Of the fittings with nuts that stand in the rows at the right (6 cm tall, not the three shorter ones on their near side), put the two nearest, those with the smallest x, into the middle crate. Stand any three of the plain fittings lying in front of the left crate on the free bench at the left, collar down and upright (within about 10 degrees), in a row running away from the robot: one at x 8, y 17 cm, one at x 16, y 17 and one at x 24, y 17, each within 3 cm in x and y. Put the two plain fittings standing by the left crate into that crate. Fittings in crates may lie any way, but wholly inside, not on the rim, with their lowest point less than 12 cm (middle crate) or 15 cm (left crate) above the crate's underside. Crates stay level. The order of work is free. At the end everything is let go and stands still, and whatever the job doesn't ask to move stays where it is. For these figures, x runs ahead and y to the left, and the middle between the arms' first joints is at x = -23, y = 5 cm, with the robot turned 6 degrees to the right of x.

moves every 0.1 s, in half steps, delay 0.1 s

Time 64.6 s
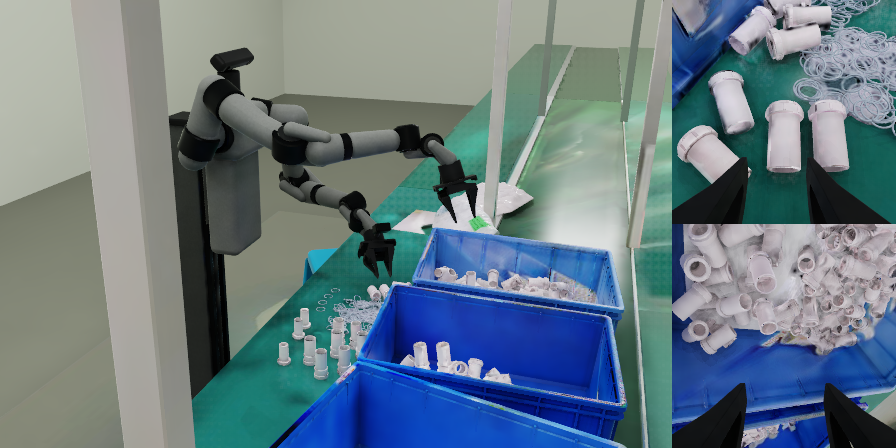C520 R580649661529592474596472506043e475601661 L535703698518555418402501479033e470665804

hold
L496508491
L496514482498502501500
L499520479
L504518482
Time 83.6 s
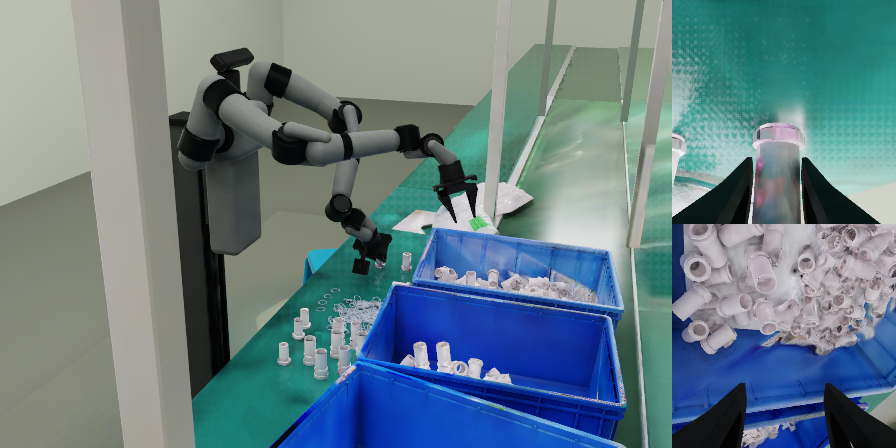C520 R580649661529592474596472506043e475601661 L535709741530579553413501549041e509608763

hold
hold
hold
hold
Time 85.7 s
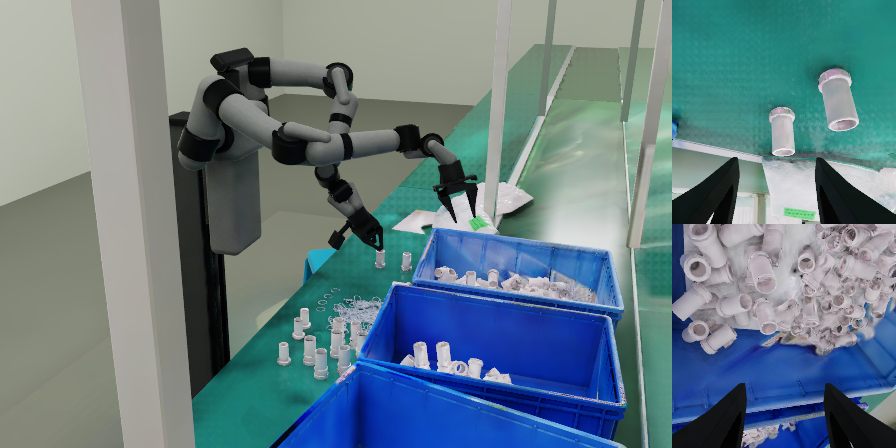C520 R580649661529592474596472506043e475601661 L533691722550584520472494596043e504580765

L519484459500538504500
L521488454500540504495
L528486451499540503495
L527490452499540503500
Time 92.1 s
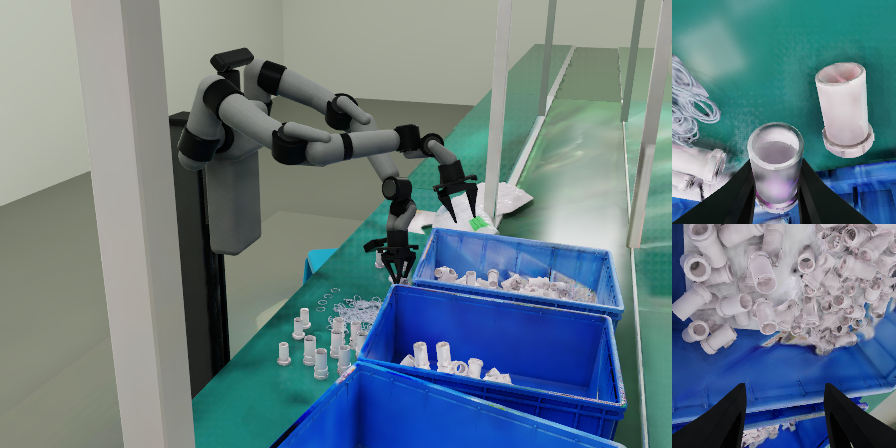C520 R580649661529592474596472506043e475601661 L544702690501596471567521572023e506599752

L491460544502474529490
L485466546503474531490
L486468548503474531490
L486470548502474529490
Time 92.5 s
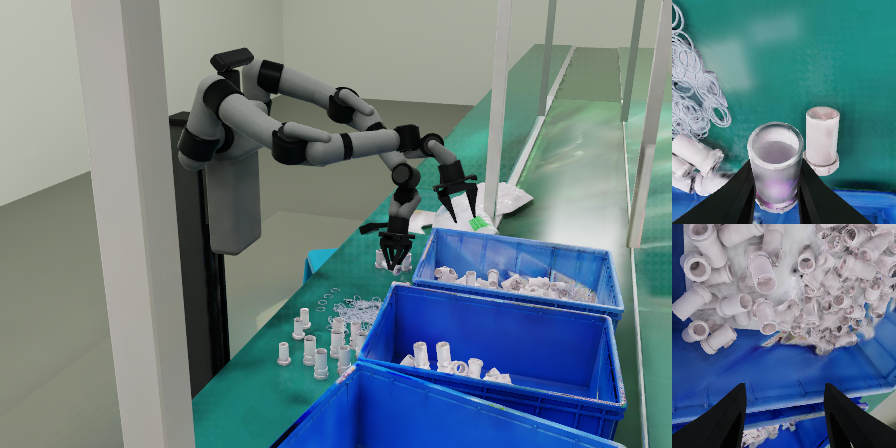C520 R580649661529592474596472506043e475601661 L539697698483595472547532582023e508596758

L487474550502474529490
L483478551503476531490e507500547
L483482551503474531490e508504548
L480490555503474531490
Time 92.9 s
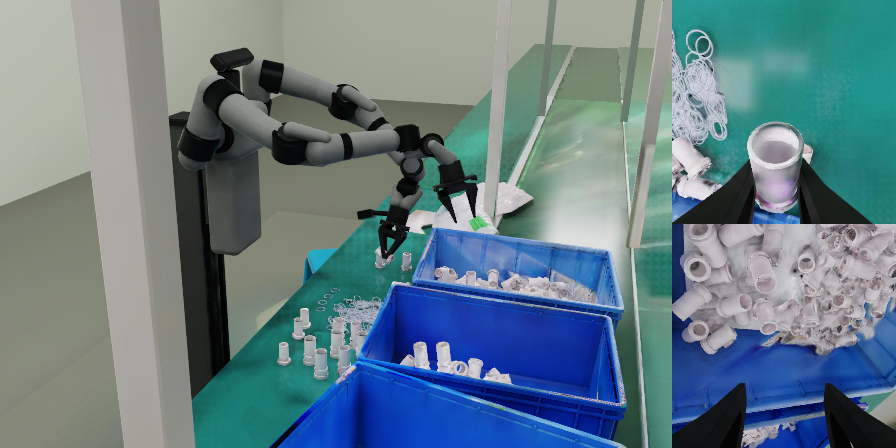C520 R580649661529592474596472506043e475601661 L535692706468590469524539589023e509596765

L477496558503474531490
L478496555503474531490
L478496555504474533490
L478500555504474533490
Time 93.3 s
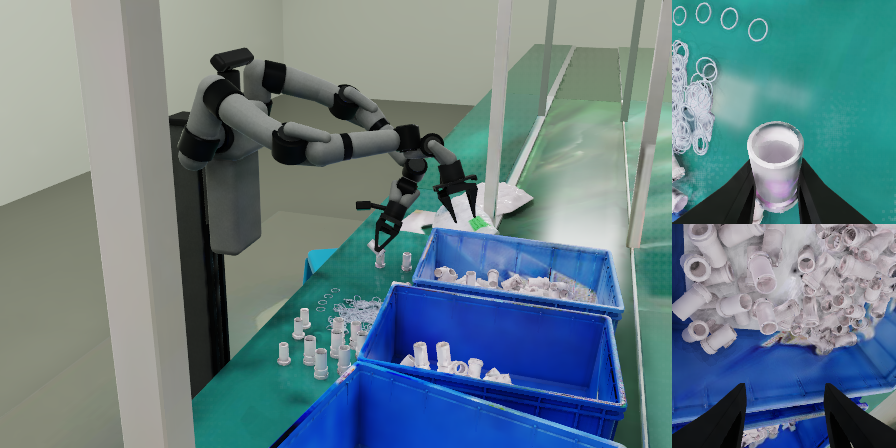C520 R580649661529592474596472506043e475601661 L528691716453581464500540592023e509598773

L481502556505474530490
L481506558505474530490
L482506554505474530490
L482512554503474531490
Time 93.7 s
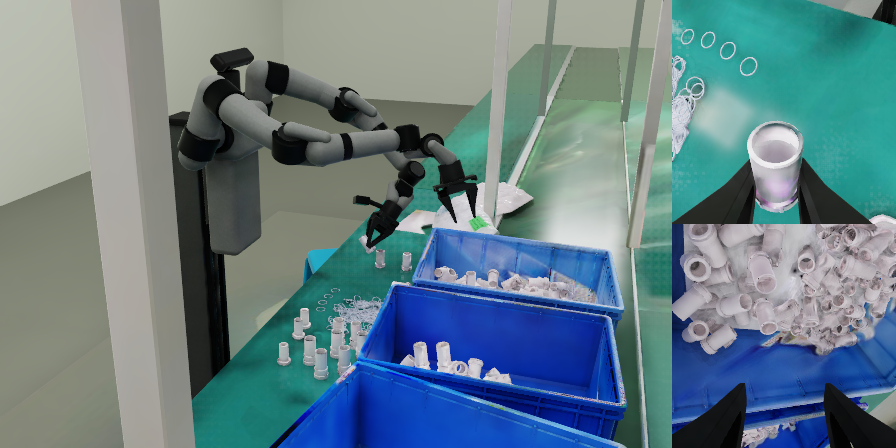C520 R580649661529592474596472506043e475601661 L523692726442570457475535590023e509602779

L482516554503474531490
L481522552506474532490
L480526550506474532490e489540551
L483530545504474533490e487546550
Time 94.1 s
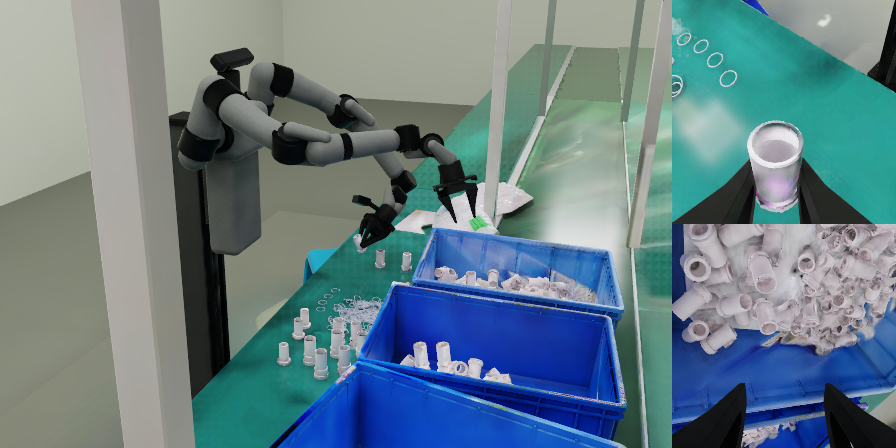C520 R580649661529592474596472506043e475601661 L518696735436557449454524585023e508609786

L483532545504474533490
L488526530503484520490
L497522520503486514490
L506518515501484515490
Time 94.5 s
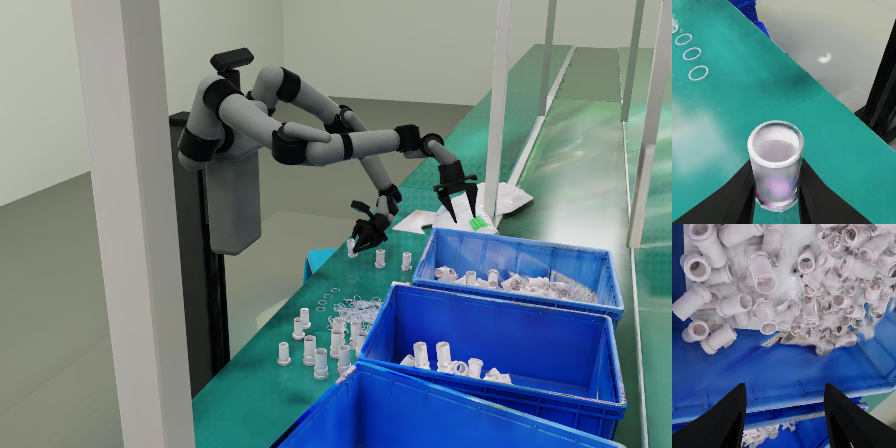C520 R580649661529592474596472506043e475601661 L514702740433546442440514579023e506617792

L504520516502484516490
L497522520505488513490
L502516512504490509490
L509512507502492506490
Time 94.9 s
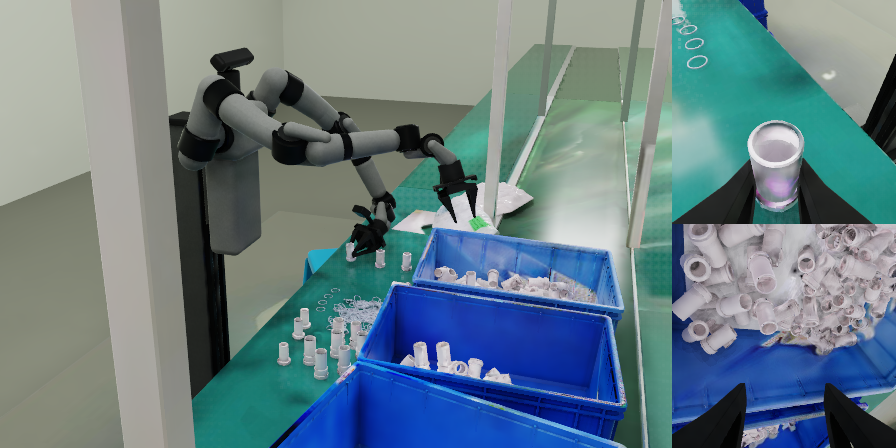C520 R580649661529592474596472506043e475601661 L512706742433540437433506574023e504622793

L509510507502492506490
L505510507502494506490
L506508504501494504490
L508508505501494504490
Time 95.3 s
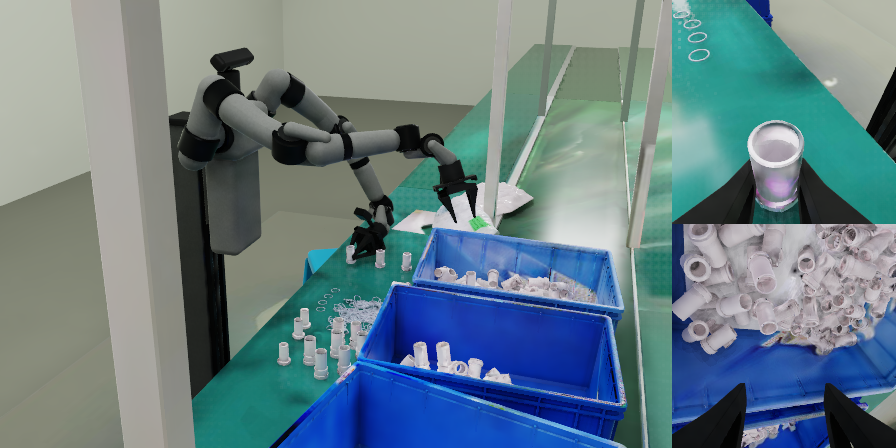C520 R580649661529592474596472506043e475601661 L512708743434538435431504572023e503625794

L508508505501494504490
L507508506501496504490
L508504503
L509500501
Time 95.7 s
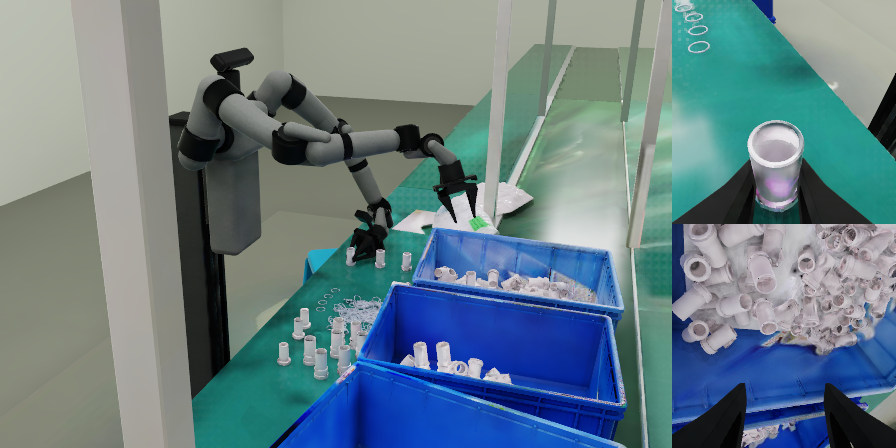C520 R580649661529592474596472506043e475601661 L512710743435536433429502571023e503627794

L509496501e500496511
L509496501e500496511
L504498505
L503502507
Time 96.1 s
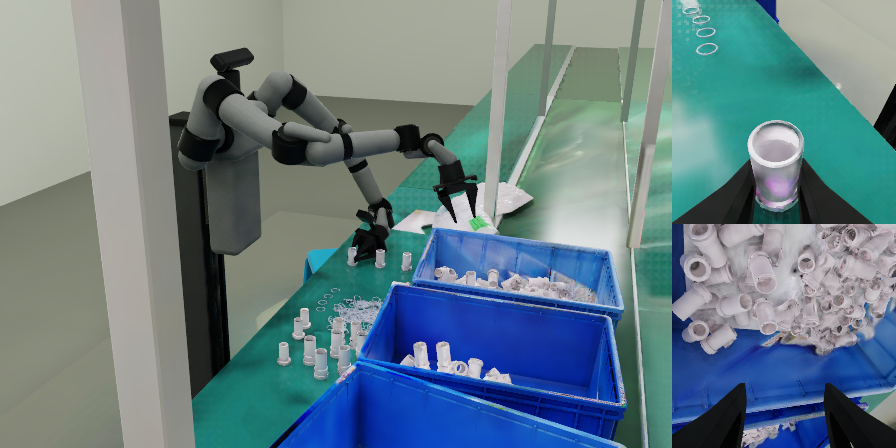C520 R580649661529592474596472506043e475601661 L513709743435536433429502570023e503627795

L505498502
L505498502
L504498500
hold
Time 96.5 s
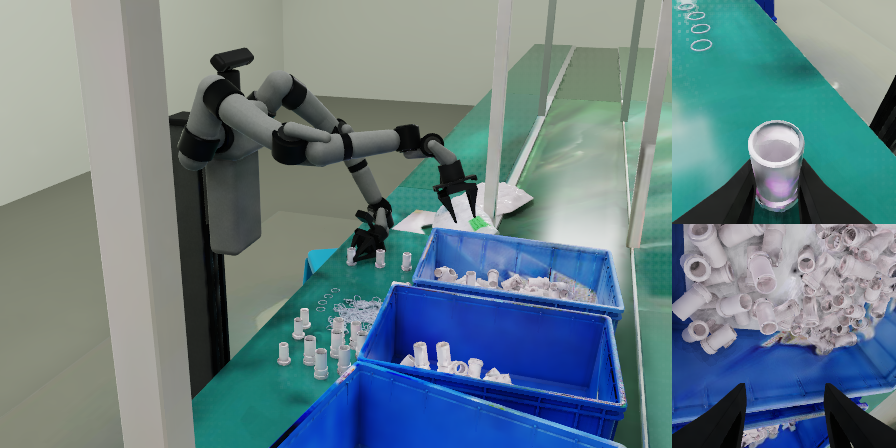C520 R580649661529592474596472506043e475601661 L513710744435536433429501570023e503627795

hold
hold
hold
L500500500500500500522
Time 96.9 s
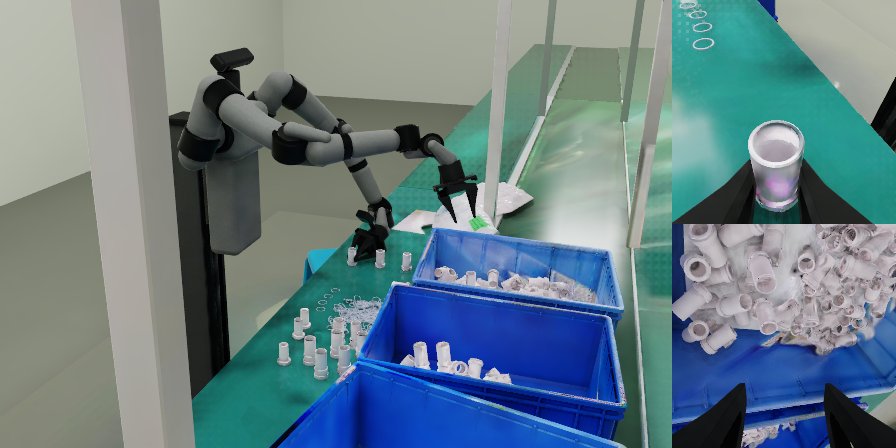C520 R580649661529592474596472506043e475601661 L513710743435536433429501570023e503627795

L498500501500500500522
L500500500500500500517
hold
hold
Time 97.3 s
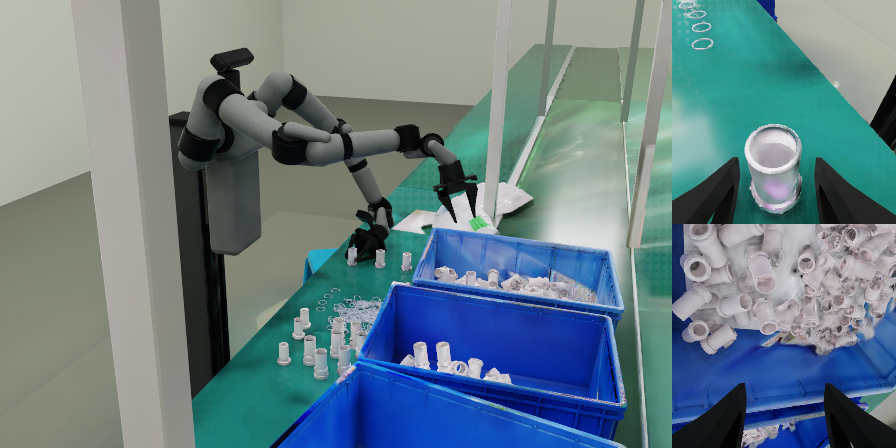C520 R580649661529592474596472506043e475601661 L513710743435536433429501570043e503626796

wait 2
L500476500
L500454500
L508432510
L515426518
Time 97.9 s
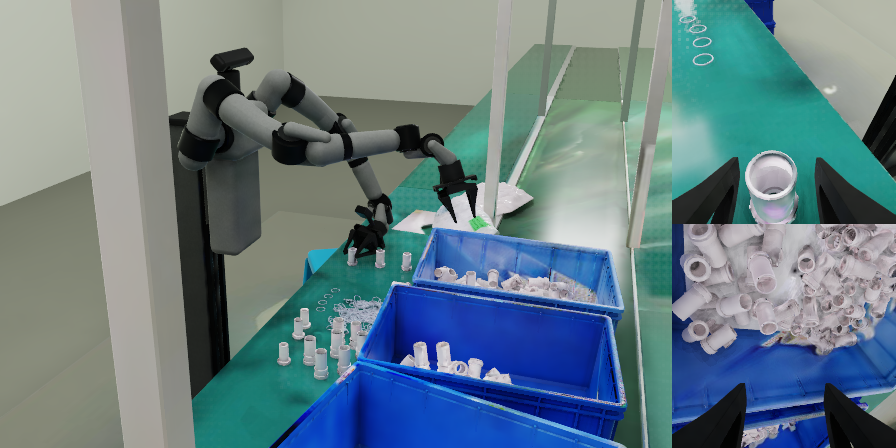C520 R580649661529592474596472506043e475601661 L512702743434536434430501571043e503620799

L509422535
L502420546
L500430545
L504438533
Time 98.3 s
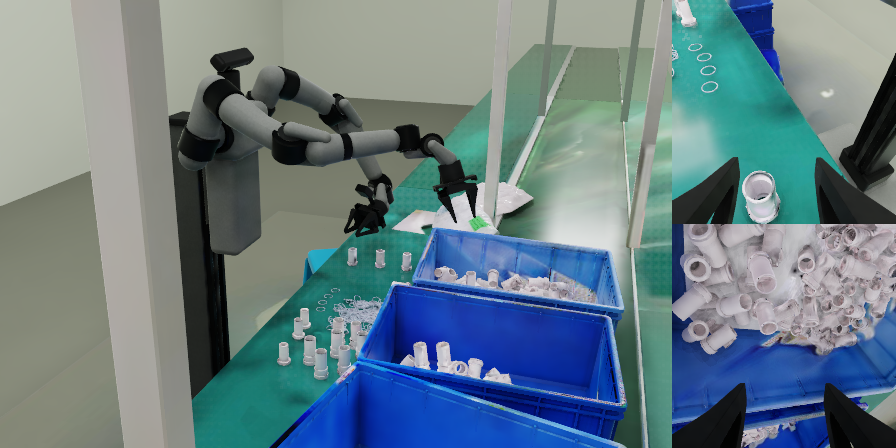C520 R580649661529592474596472506043e475601661 L513688751435536433429501570043e501608805

L504464516
L501486504e492492514
Le495502510
L494502502
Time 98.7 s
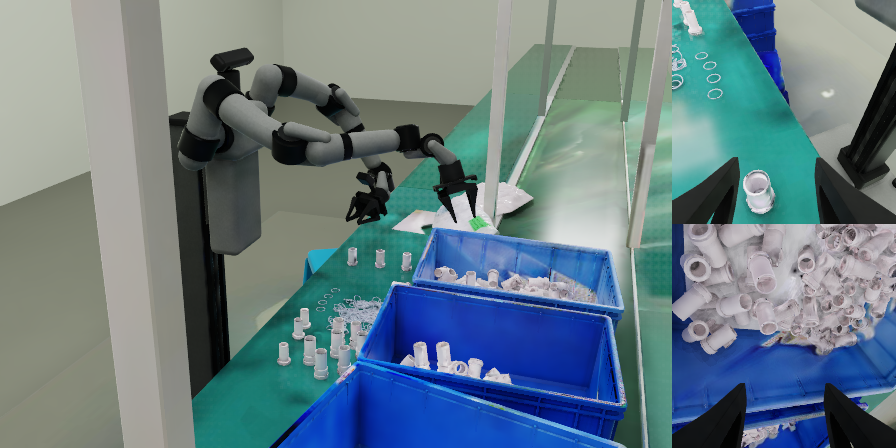C520 R580649661529592474596472506043e475601661 L514682751436537433428503570043e499602809

L494504507
L495502504
hold
hold
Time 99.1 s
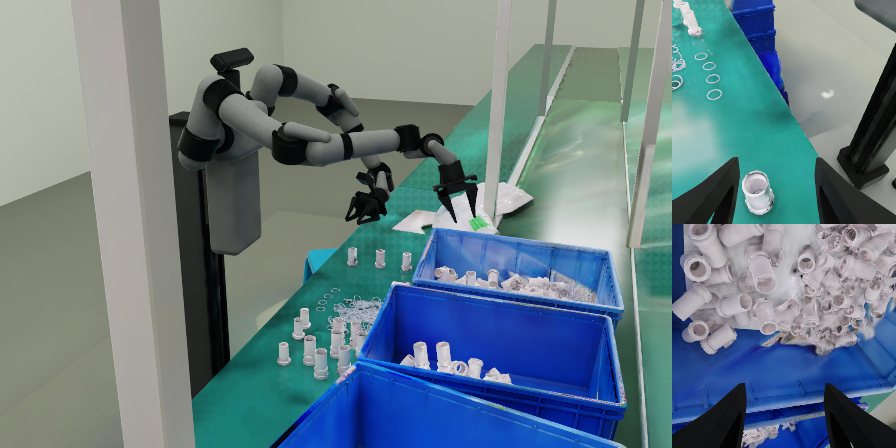C520 R580649661529592474596472506043e475601661 L514683752436537433428502570043e499603809

hold
hold
hold
hold
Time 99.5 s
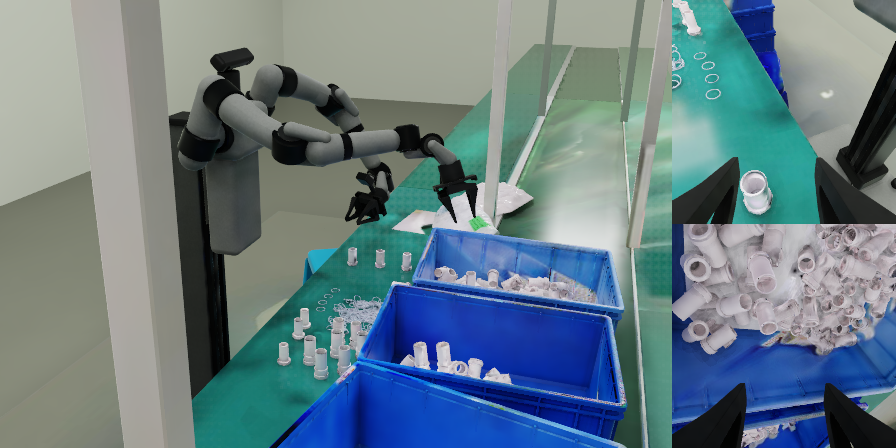C520 R580649661529592474596472506043e475601661 L514683752436537433428502570043e498603809

hold
hold
hold
hold
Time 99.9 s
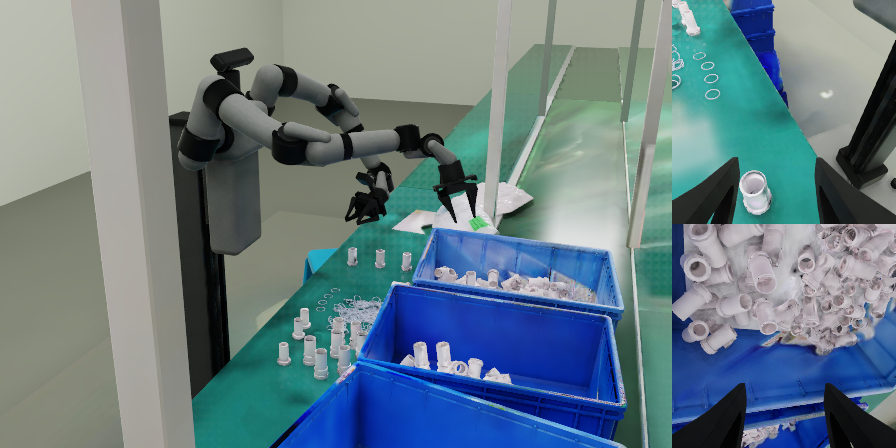C520 R580649661529592474596472506043e475601661 L513683752436537433428502570043e498603809

hold
hold
hold
hold
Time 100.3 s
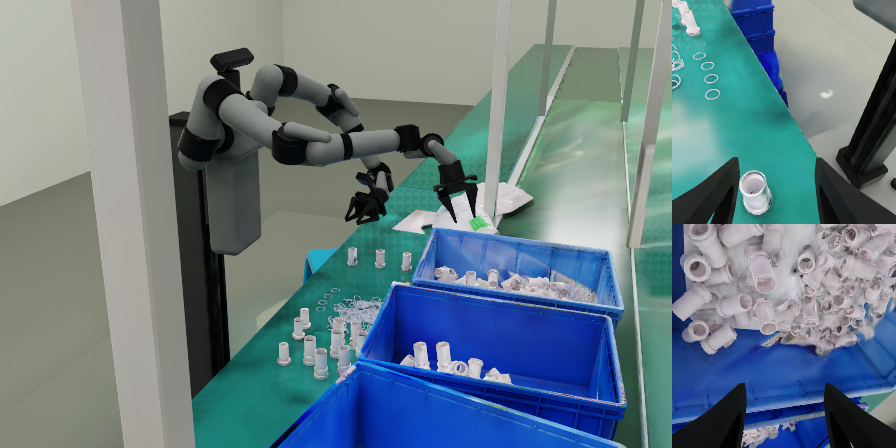C520 R580649661529592474596472506043e475601661 L513683752435537433428502570043e498603809

done
